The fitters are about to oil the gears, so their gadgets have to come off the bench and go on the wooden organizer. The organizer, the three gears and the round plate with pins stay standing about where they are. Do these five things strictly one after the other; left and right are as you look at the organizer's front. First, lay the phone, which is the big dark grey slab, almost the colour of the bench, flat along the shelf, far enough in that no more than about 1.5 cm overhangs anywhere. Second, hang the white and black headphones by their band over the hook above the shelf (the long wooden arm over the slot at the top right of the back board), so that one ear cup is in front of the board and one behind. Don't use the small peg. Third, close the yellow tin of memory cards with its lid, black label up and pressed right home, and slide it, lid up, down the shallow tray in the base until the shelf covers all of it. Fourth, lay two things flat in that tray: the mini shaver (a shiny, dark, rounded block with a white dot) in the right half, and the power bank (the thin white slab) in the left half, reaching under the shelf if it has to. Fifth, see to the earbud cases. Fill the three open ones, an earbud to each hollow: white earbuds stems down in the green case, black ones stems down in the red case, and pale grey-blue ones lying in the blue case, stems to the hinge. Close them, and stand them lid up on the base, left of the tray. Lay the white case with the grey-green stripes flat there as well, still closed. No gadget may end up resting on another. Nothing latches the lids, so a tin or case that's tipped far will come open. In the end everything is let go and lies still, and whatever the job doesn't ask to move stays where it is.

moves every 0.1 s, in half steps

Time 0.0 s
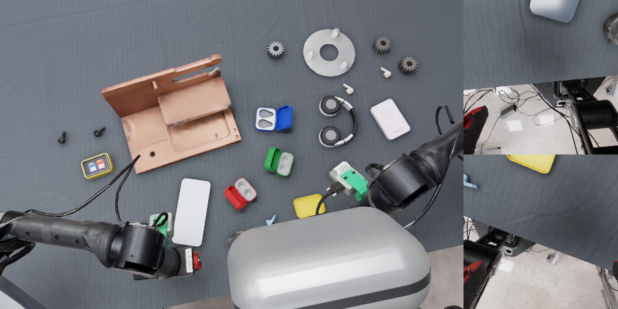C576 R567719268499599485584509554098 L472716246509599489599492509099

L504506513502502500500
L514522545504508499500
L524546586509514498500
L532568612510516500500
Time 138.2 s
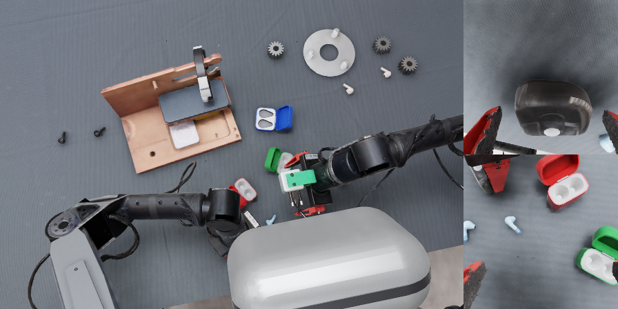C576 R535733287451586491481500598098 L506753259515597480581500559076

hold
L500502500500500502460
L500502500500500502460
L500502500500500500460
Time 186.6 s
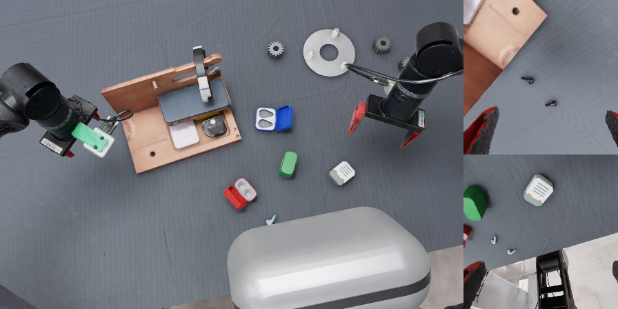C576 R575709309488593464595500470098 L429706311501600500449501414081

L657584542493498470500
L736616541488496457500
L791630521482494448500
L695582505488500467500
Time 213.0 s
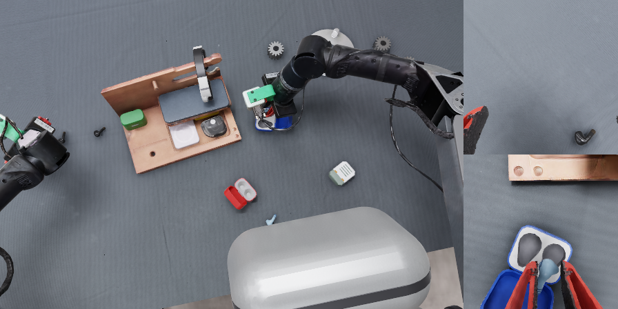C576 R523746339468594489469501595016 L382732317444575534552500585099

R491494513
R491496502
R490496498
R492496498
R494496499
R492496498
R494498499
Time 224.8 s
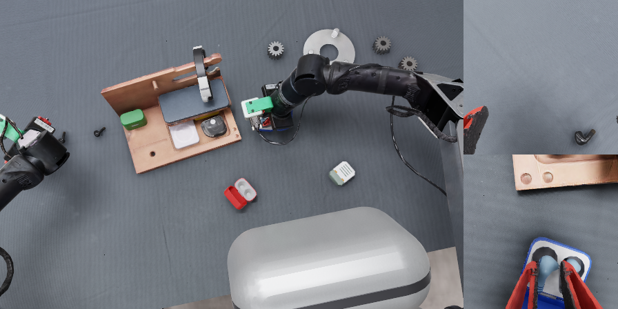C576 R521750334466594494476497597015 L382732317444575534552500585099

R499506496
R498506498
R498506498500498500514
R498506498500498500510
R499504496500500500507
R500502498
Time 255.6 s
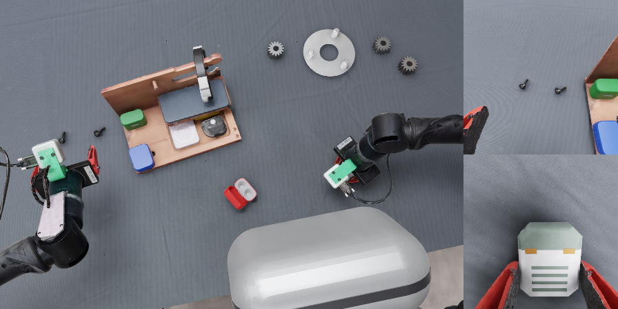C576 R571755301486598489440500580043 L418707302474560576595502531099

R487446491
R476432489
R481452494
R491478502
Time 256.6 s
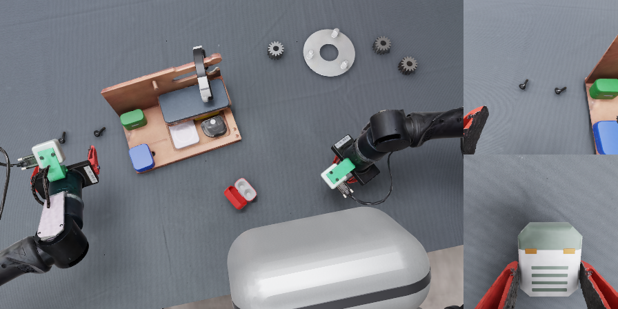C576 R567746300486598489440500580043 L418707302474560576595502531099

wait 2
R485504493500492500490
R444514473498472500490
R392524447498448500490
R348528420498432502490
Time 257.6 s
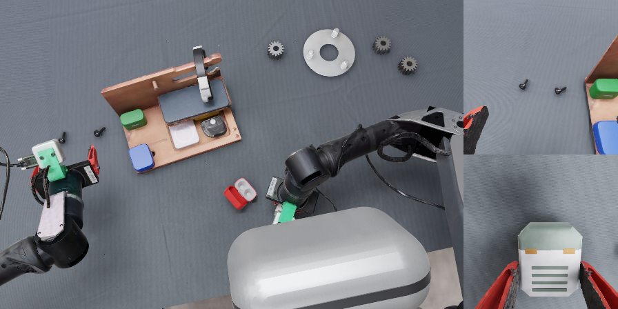C576 R533749279494598483406500534043 L418707302474560576595502531099

R482502486
R498504500
R500504500
R500504500
R500504500
R500504500
hold
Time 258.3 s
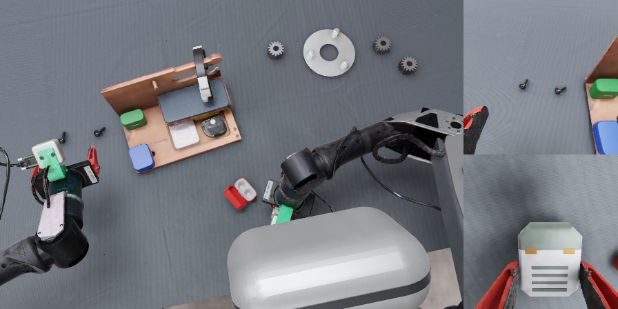C576 R532750279494598483405500532043 L418707302474560576595502531099

hold
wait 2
R500510502
R500520502
R500524500
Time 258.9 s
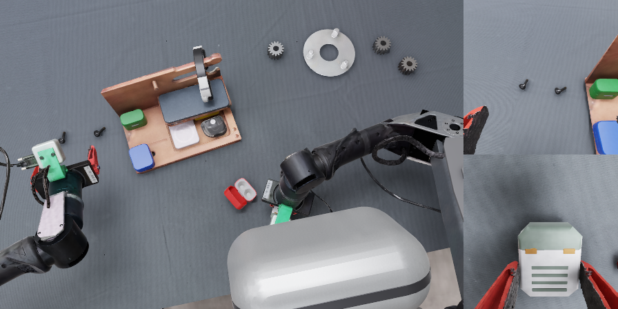C576 R532752279494599484405500532043 L418707302474560576595502531099

R501522496
R500514498
R500510498
R498508500
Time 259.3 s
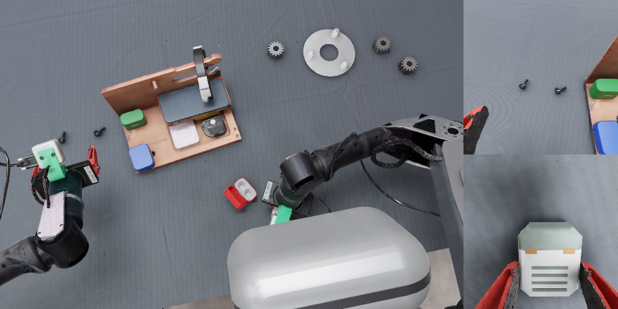C576 R533755279494598484405500532043 L418707302474560576595502531099

R498506498
hold
hold
hold
R498500500498500502514
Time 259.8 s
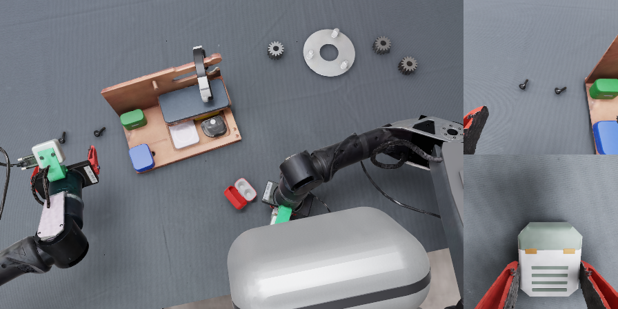C576 R533755279494598483405500532043 L418707302474560576595502531099

R498500500498500502513
R500500500500502500511
hold
hold
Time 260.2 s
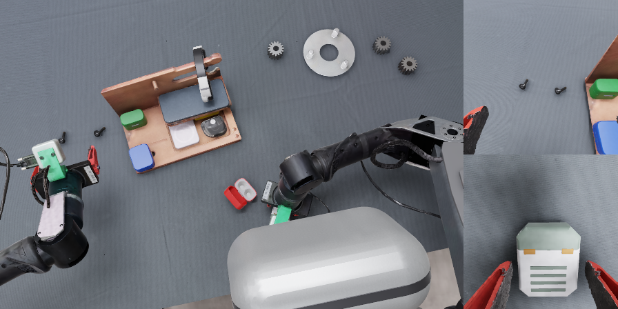C576 R532756279494598483405500533054 L418707302474560576595502531099

hold
R502486502
R505472505
R503460507500500500540
R502452513502500500540
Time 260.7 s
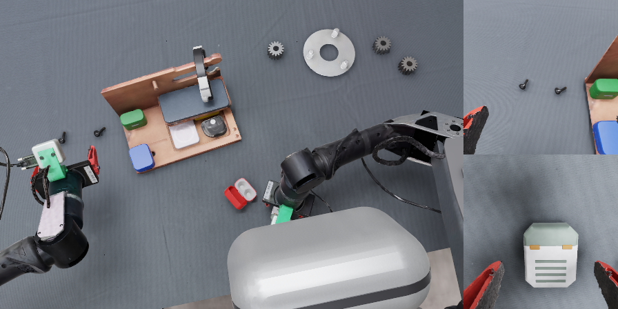C576 R533751278494598482406501533078 L418707302474560576595502531099

R502466511502500500530
R500484508502500500511
R501496504
hold
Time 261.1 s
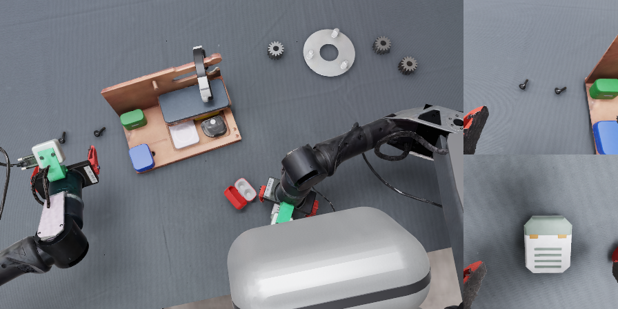C576 R533748280494598483405500533098 L418707302474560576595502531099

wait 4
R515492509
R549472530503498496500
R597442557503498494500
R635412573503500493500
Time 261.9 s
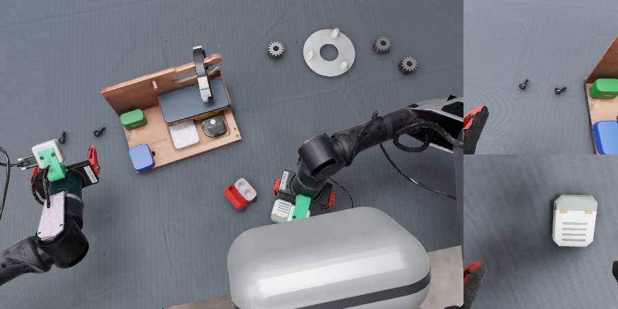C576 R544740284497598481404503529098 L418707302474560576595502531099

R657388573505504495500
R659374555506508499500
R649376532506510503500
R624390512505510505500
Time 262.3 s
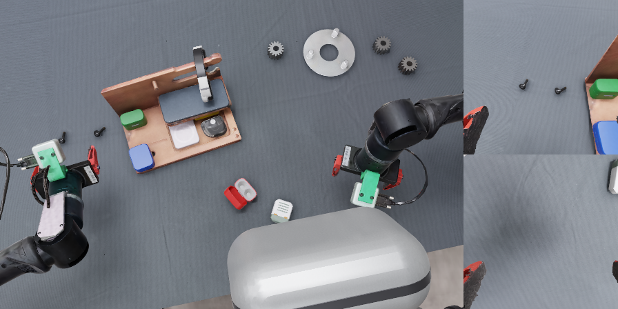C576 R572718290498598481404504529098 L418707302474560576595502531099

R592414497505510507500
R556446496505506507500
R526476501504504503500
R507492503
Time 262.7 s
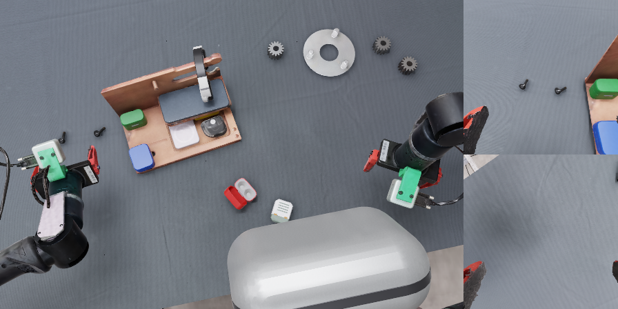C576 R582709289494598483406500533098 L418707302474560576595502531099

hold
hold
hold
hold
L512486500500500500480
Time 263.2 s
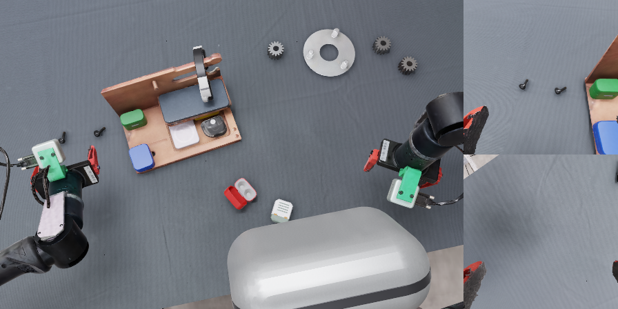C576 R582709289494598483406500533098 L418706302474560576595502531094

L527472499500502498480
L547452499501504496489
L555440498501506496500
L567430499503508496500
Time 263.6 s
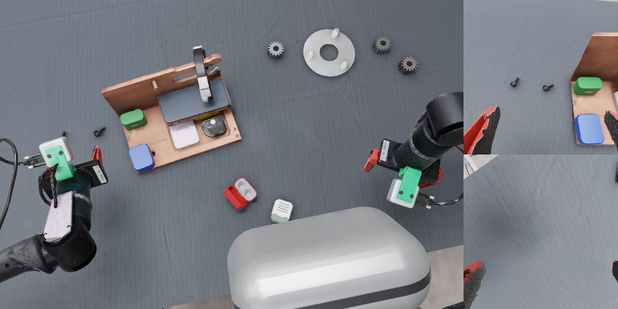C576 R582709289494598483406500533098 L425700301477561575596500529079

L570426497503506496500
L574424498503508496500
L573422500503510496500
L547450501499520516500
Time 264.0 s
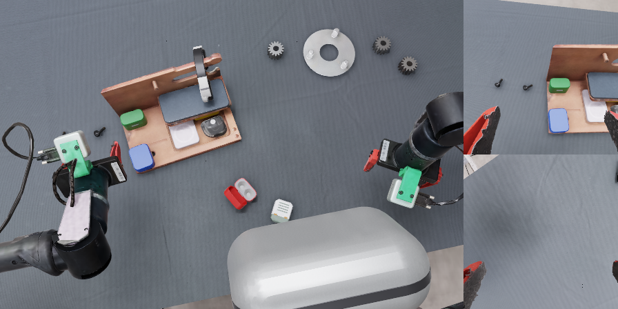C576 R582709289494598483406500533098 L440684300482561577597499524079

L518480503496530534500
L504500501488540551500
L500500500486550564500
L500500500485552568500
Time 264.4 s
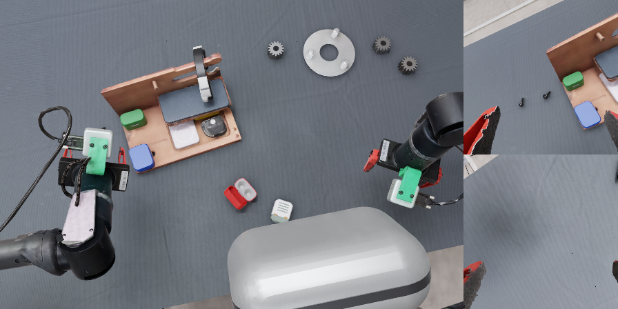C576 R582709289494598483406500533098 L441683300482561577591539490079

L502500498485554566500
L502500500488544553500
L500502500490532541500
L500502500496516522500
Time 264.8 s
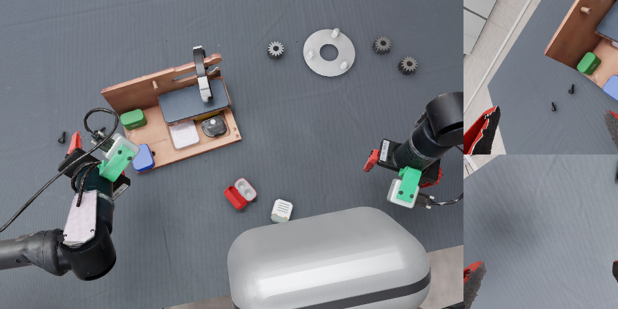C576 R582709289494598483406500533098 L441683300482561577565566463079

hold
hold
hold
hold
L506506503496502501500
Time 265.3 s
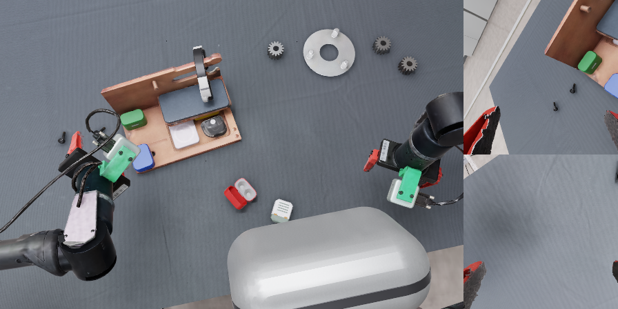C576 R582709289494598483406500533098 L441683300482561577564567462079

L524530511487510504500
L553560518474524507500
L585592522464536507500
L614614520456544508500
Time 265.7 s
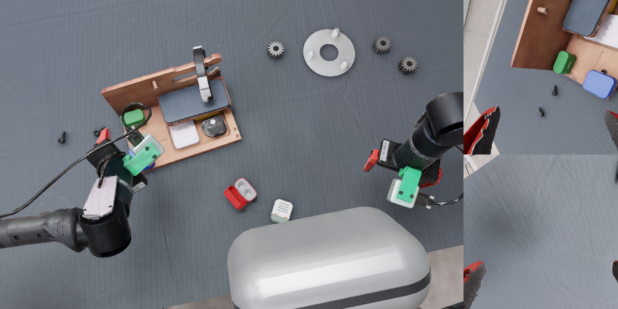C576 R582709289494598483406500533098 L452696304491574567551561439079

L643630509450554507500
L669636492447562502500
L685636470447564498500
L697626450451564493500
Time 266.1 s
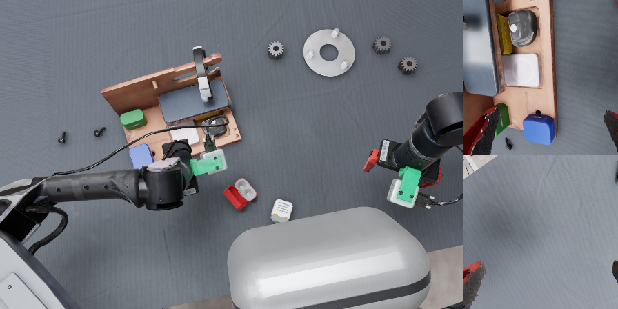C576 R582709289494598483406500533098 L483724301510593535515533407079

L703610431454564487500
L695588417458560484500
L679566414463552483500
L652544421471544482500
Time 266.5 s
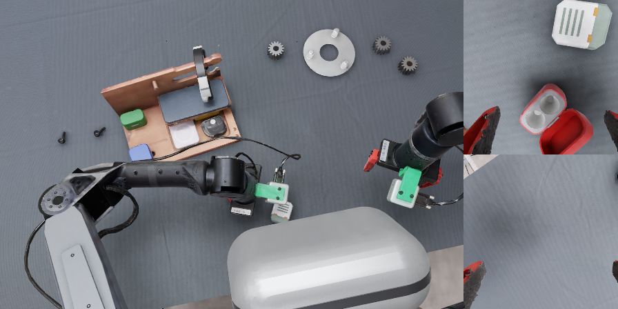C576 R582709289494598483406500533098 L514740287525597503482508402079

L618526435479532484500
L573512457486518489500
L532504484495506495500
L509500498
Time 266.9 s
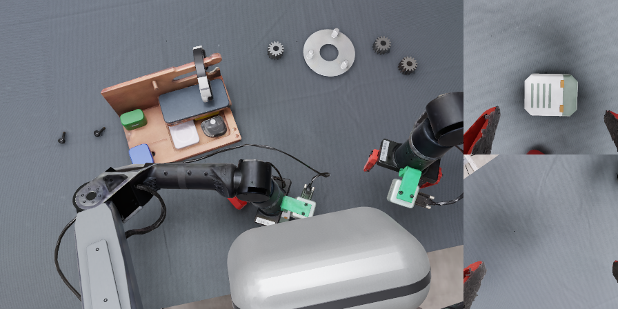C576 R582709289494598483406500533098 L530744278532594489467501406079

hold
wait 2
L502508500
L502516500
L502522498
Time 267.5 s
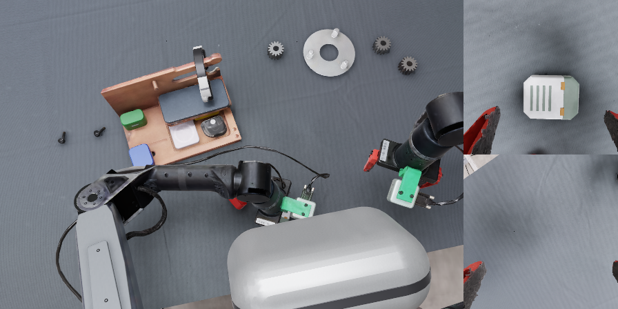C576 R582709289494598483406500533098 L531745278532594489467501406079

L502522500
L502520498
L502520498500498502500
L502520500
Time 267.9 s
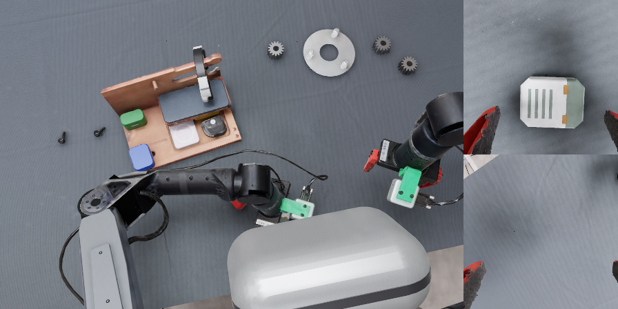C576 R582709289494598483406500533098 L531750278532594490468500405079

L504518499
L504516499
L504516499
L506516499
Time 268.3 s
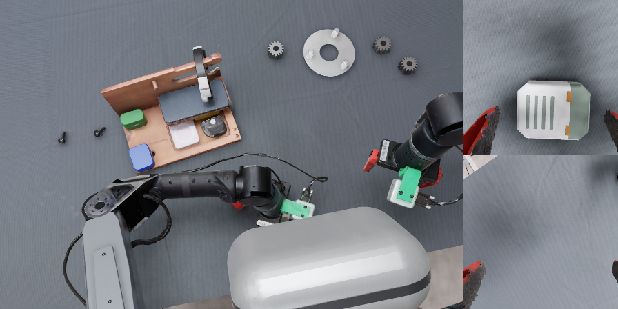C576 R582709289494598483406500533098 L532753278532594490468500405079

L507516497
L504508499
hold
hold
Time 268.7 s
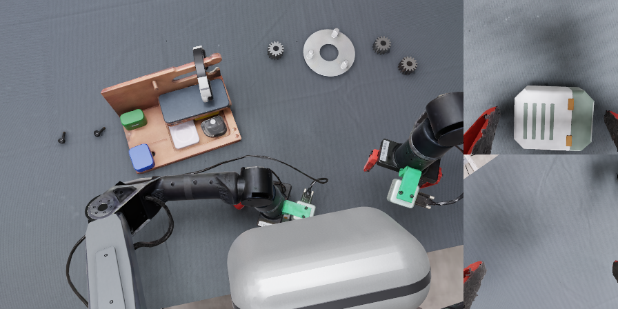C576 R582709289494598483406500533098 L532755277532594489468500405079

hold
L500500500500500500460
L500500500500500500460
L500500500500500500460
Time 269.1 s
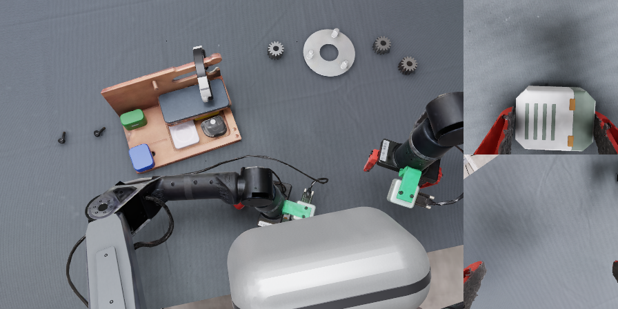C576 R582709289494598483406500533098 L532755278532594490468500405055

L500500500500500500460
L500500500500500500460
L500500500500500500460
L496482501
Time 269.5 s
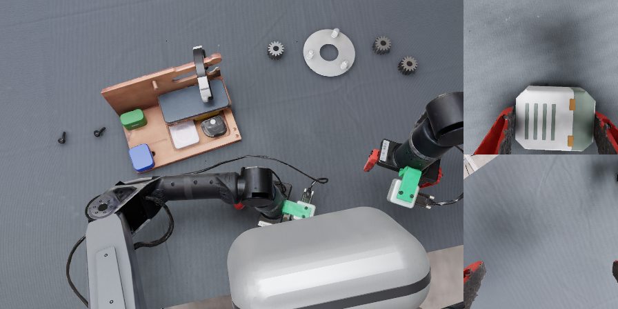C576 R582709289494598483406500533098 L532755278532594490468500405055

L491462502
L477438514
L461426523
L447420531
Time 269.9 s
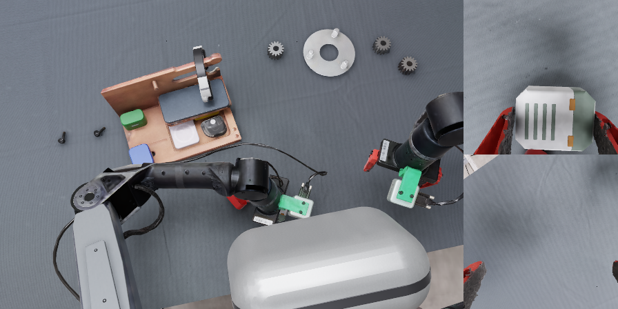C576 R582709289494598483406500533098 L528742279532594489467500406055

L441418533
L438416535
L438414535
L461448521
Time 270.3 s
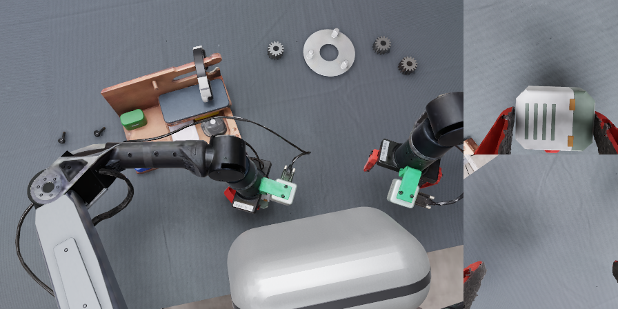C576 R582709289494598483406500533098 L517726285531594489468500405055

L484482509
L499500496
L501500496
L501500496
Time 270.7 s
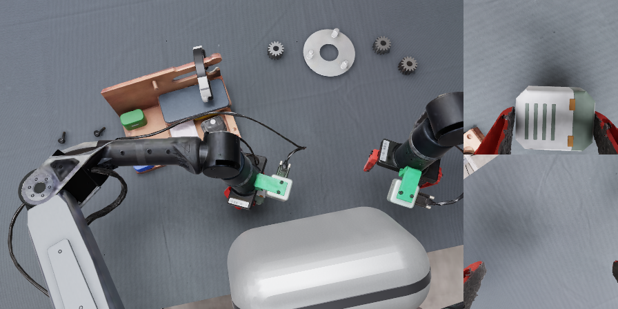C576 R582709289494598483406500533098 L516725286531594490468501405055

hold
hold
hold
L480510521498490498490
L419534574496462497490
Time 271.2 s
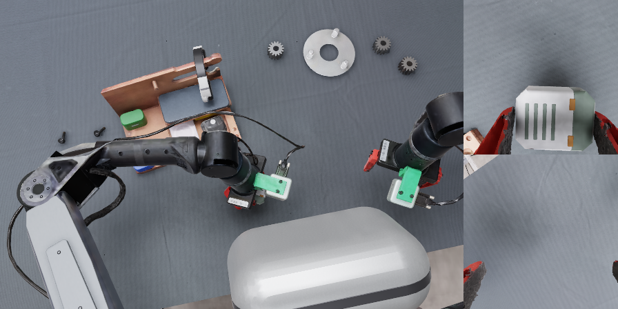C576 R582709289494598483406500533098 L514726288534594490472500404055

L327564628496428499490
L245582641499410504490
L317554583501442504490
L325546550501450506490
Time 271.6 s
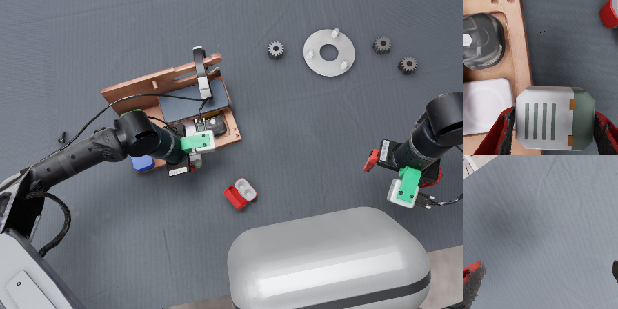C576 R582709289494598483406500533098 L478738309535594506518500402055

L367534534502462502490
L397524519499474506490
L460506507502492502490
L504498503
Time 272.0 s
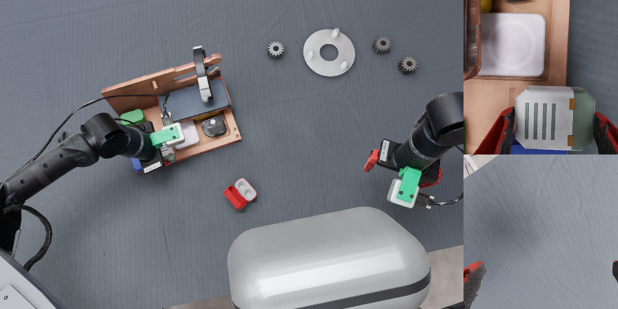C576 R582709289494598483406500533098 L462742312532594511532500405055

L504498503
hold
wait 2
L499508506
L500516508498500500490
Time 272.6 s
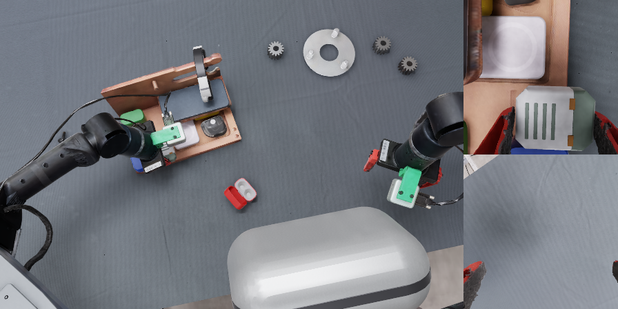C576 R582709289494598483406500533098 L463743313532594511531501405055

L498522510
L498522508
L498520508
L497520507
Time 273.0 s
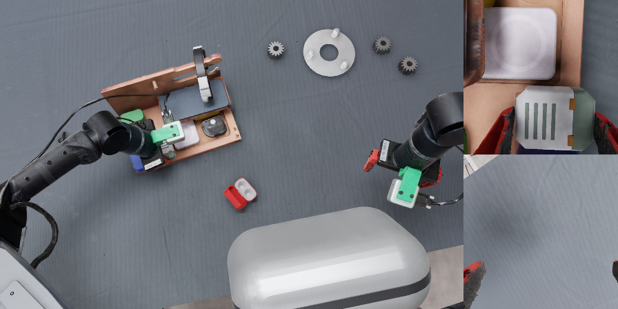C576 R582709289494598483406500533098 L462747315532594511531500405055

L495520503
L496522499
L496518497
L498514500
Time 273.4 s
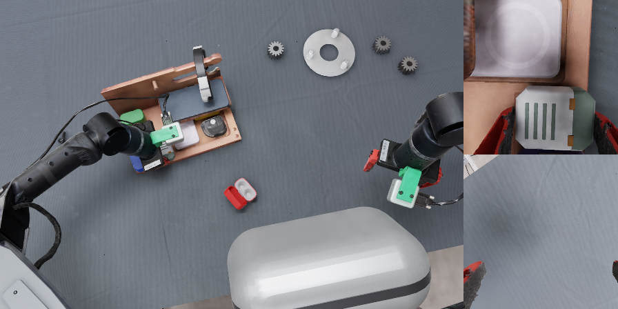C576 R582709289494598483406500533098 L461750315532594510531500405055

L500508500
hold
hold
hold
L500502500500500500514
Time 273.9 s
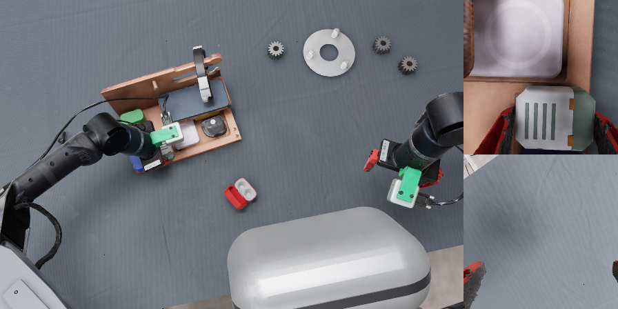C576 R582709289494598483406500533098 L461751315532594510532500405055

L500502500500500500512
L500502500500500500510
hold
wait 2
L494478497
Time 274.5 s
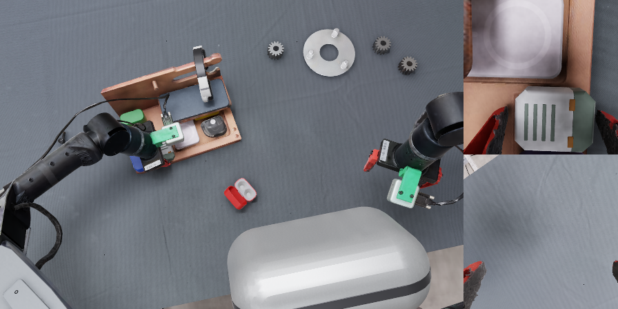C576 R582709289494598483406500533098 L461751315532594510531500405066

L489456496
L470428486
L453412481
L439408470500498502469
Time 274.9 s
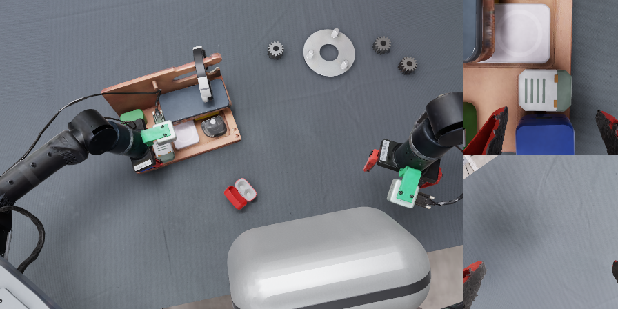C576 R582709289494598483406500533098 L457738312533594510530499405060

L433408465500498502469
L432408461500498500482
L432408461
L455442477
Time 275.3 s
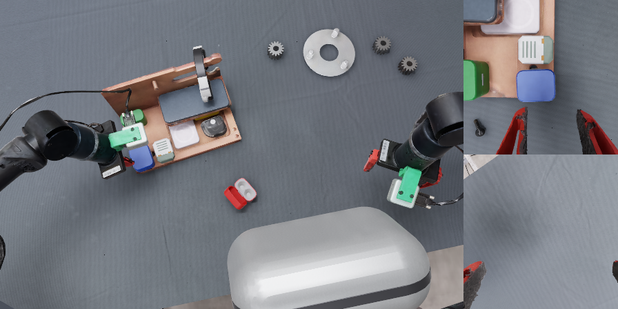C576 R582709289494598483406500533098 L446721306533594510531500405036

L479478492
L499498494
L501498494
L501498496
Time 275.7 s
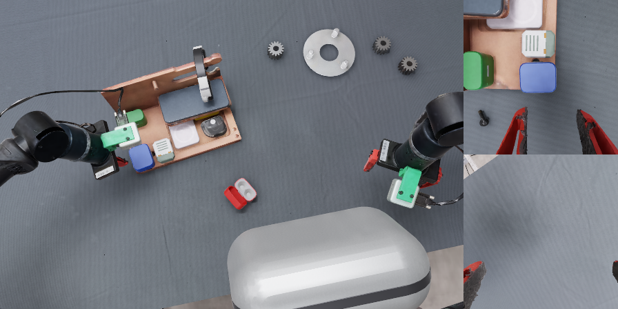C576 R582709289494598483406500533098 L444719305533594510531500405036

hold
hold
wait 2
L497506507500496498500
L485524528503482494500
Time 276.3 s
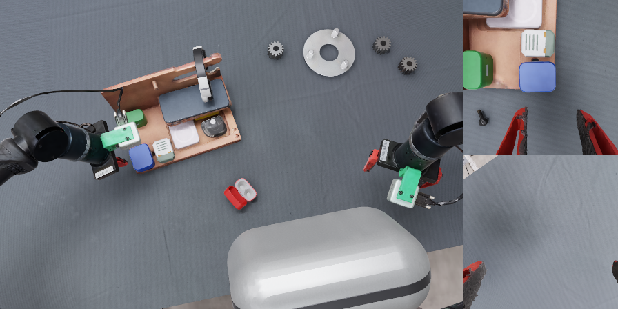C576 R582709289494598483406500533098 L444720306533594511534499406036

L465548556505466487500
L440572570505456485500
L419588574507448487500
L406594566508446489500
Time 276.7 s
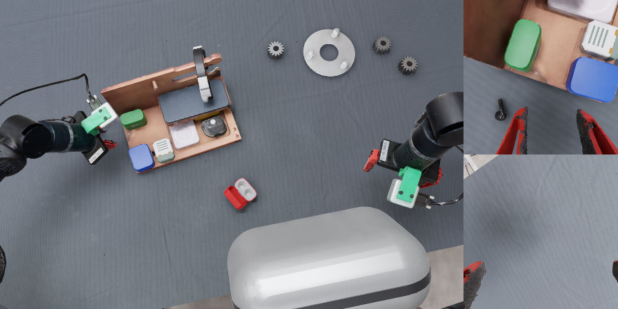C576 R582709289494598483406500533098 L433731318537589525558499418036

L401590550507452493500
L410574534507462497500
L443548520504476499500
L480520508502490500500
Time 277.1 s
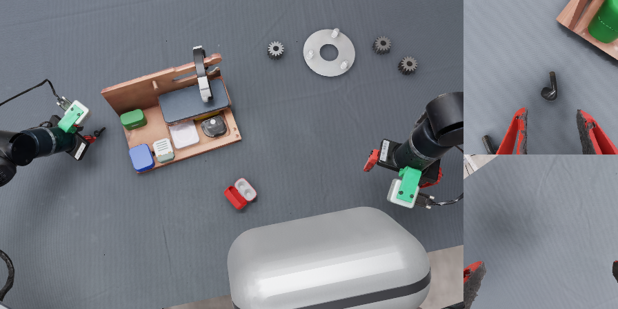C576 R582709289494598483406500533098 L415746325530587539578500438036

L499504504
L503500505
L501500504
L503500505
L501500504
hold
